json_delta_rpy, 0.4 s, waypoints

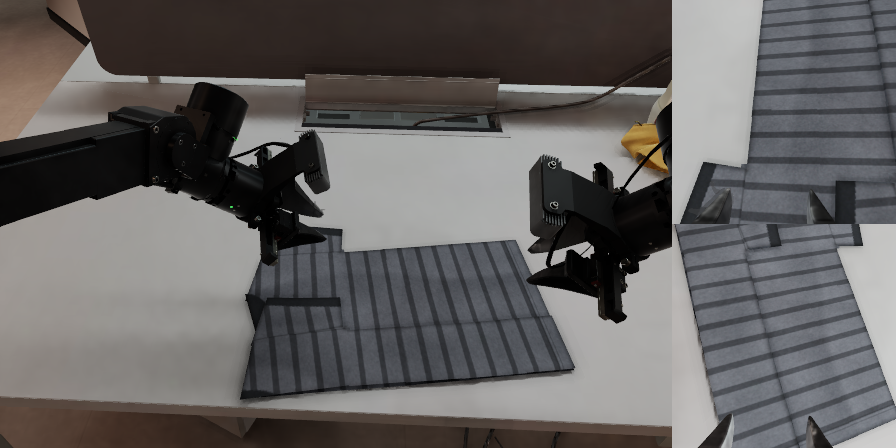R 372 -221 166, 22 60 -77, 97 -17 15, 36. L 469 25 110, 23 -73 -65, -97 -18 -14, 36. Camera -33 -36 608, 71 5 -70, 7 -100 0

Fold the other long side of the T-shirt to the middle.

{"right": {"position": {"x": -49.5, "y": -8.4, "z": 105.0}, "rotation": {"roll": 17.5, "pitch": 5.0, "yaw": -19.2}, "grip": 0.42}, "left": {"position": {"x": 48.3, "y": -46.8, "z": -65.0}, "rotation": {"roll": -2.1, "pitch": 4.0, "yaw": -0.6}, "grip": 0.42}}
